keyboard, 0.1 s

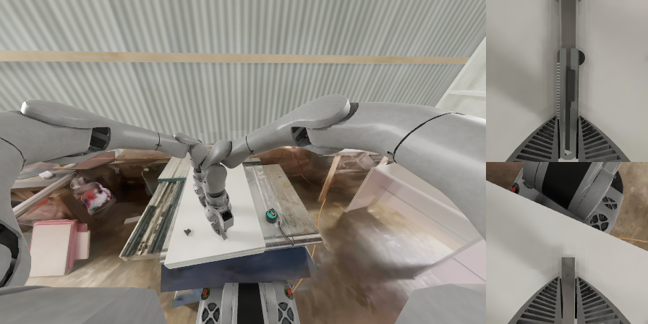R -95 594 351, 0 100 0, -85 0 -53, 18. L -182 598 492, 1 100 0, -85 0 -52, 23. Base. Camera 674, 0 55 84, 100 0 0

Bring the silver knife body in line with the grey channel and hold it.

R> a1 w1 x6 L> x7
